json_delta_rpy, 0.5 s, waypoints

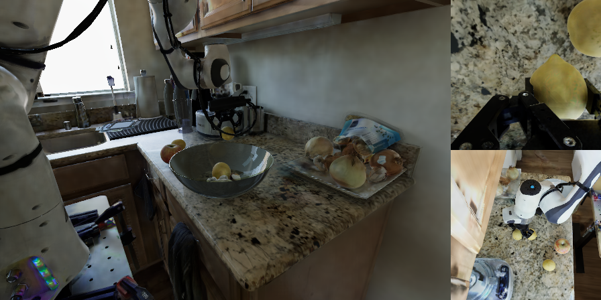R 617 251 78, 17 7 -98, -86 50 -11, 54. Camera 112 -474 348, 52 77 -36, 82 -57 -3

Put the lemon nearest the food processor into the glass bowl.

{"arm": {"position": {"x": -130.5, "y": -122.5, "z": 82.0}, "rotation": {"roll": -1.9, "pitch": 2.1, "yaw": -12.8}, "grip": 0.16}}
